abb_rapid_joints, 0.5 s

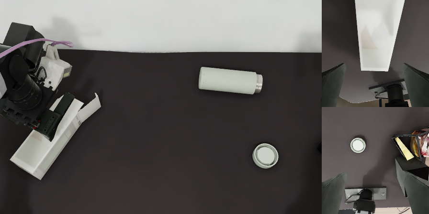R joints -11 85 109 -87 -4 -10, 274 -359 299, 46 -2 -89, -1 -100 1, 87. L joints -12 98 84 -71 2 15, 292 255 124, 7 -4 -100, -45 -89 1, 87. Camera 5 -3 849, 42 -3 -91, -1 -100 3
T_ROB_R: MoveAbsJ [-11.4,85.3,109.3,-86.7,-4.3,-9.8], vmax, fine, tool0;
T_ROB_R: g_MoveTo 87.0;
T_ROB_L: MoveAbsJ [-11.7,98.4,83.8,-70.6,1.7,15.0], vmax, fine, tool0;
T_ROB_L: g_MoveTo 87.0;

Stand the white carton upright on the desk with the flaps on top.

T_ROB_L: MoveAbsJ [-13.6,101.5,83.8,-69.5,1.0,16.4], vmax, fine, tool0;
